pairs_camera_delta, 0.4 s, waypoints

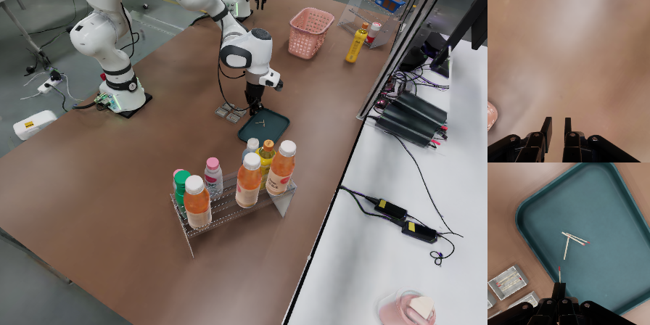R 37 -219 1165, -7 59 81, 45 74 -50, 1. L 79 -761 1298, -6 65 76, -99 6 -14, 18. Camera 884, 6 -59 -81

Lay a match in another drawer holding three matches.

R: position x=-35 y=-9 z=+6 rotation rx=-0.6 ry=+11.2 rz=+20.7 grip=-1 | L: position x=+0 y=+0 z=+0 grip=-1
